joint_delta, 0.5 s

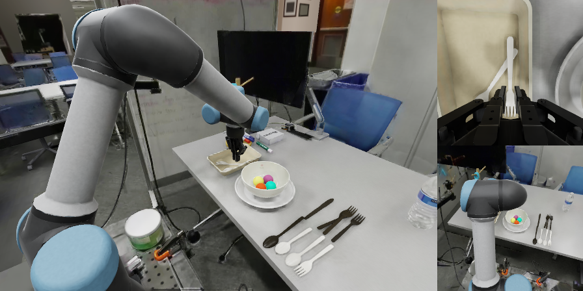R joints -162 -56 95 -128 -90 20, 571 327 63, 0 0 -100, -4 -100 0, 13. Camera 94 -324 575, 45 75 -49, 84 -54 -5

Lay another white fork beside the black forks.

R496533504464501497499
